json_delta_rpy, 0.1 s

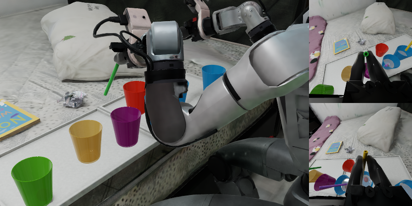R 427 -117 224, 90 20 -38, 11 -96 -24, 8. L 369 128 241, 89 -17 -43, -27 -94 -19, 8. Camera -181 583 513, 61 -63 -48, -71 -70 0

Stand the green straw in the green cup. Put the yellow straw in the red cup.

{"right": {"position": {"x": 0.7, "y": 6.1, "z": 3.2}, "rotation": {"roll": -0.6, "pitch": -1.9, "yaw": 0.5}, "grip": 0.00}, "left": {"position": {"x": -3.8, "y": 13.8, "z": 0.3}, "rotation": {"roll": -1.1, "pitch": 0.1, "yaw": 1.5}, "grip": 0.00}}
